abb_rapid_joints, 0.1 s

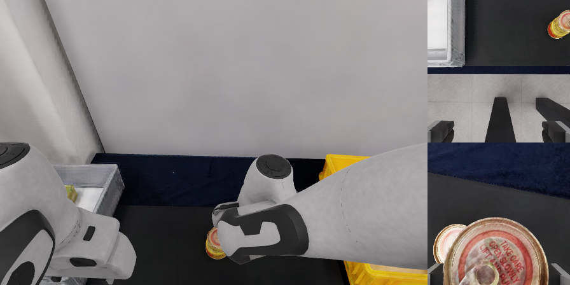R joints 8 21 10 -127 -2 160 50, 559 -57 135, 18 11 -98, 24 -97 -7, 73. L joints 0 -38 0 -158 1 120 45, 331 251 308, 0 1 -100, 0 -100 -1, 78. Camera 149 10 762, 77 4 -64, 4 -100 -1
T_ROB_R: MoveAbsJ [8.3,21.3,10.4,-127.4,-1.8,160.5,50.5], vmax, fine, tool0;
T_ROB_R: g_MoveTo 72.8;
T_ROB_L: MoveAbsJ [0.0,-38.3,0.2,-158.5,0.9,120.1,44.6], vmax, fine, tool0;
T_ROB_L: g_MoveTo 77.8;

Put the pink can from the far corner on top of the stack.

T_ROB_R: MoveAbsJ [10.2,20.2,9.5,-129.8,-4.1,162.6,51.4], vmax, fine, tool0;
T_ROB_R: g_MoveTo 68.7;
